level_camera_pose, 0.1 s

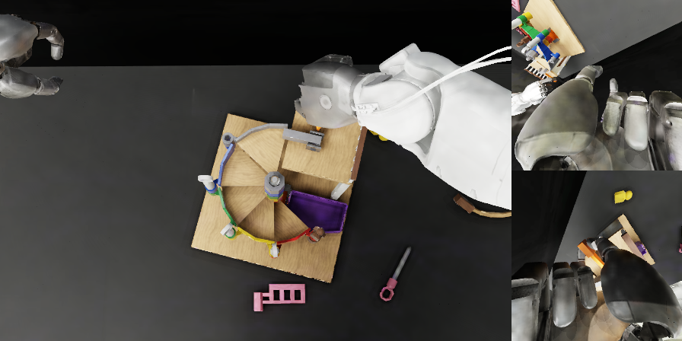R 111 837 291, 11 87 47, 97 1 -25, 12, tips -45 -84 192, -42 -103 192, -26 -77 96, -8 -80 90, 10 -86 79. L -291 779 312, 26 97 2, -10 0 100, 28, tips -47 77 193, -45 112 194, -25 79 99, -6 81 93, 14 87 84. Camera 1030, 0 98 20, 100 0 0
R528709323511587547597501475012t500500500i500500500m500500500r500500500l500500500 L427695328526597502490500600028t500500500i500500500m500500500r500500500l500500500

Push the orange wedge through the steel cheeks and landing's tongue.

R528710322510587547597502476000 L427695328526597502490500600030
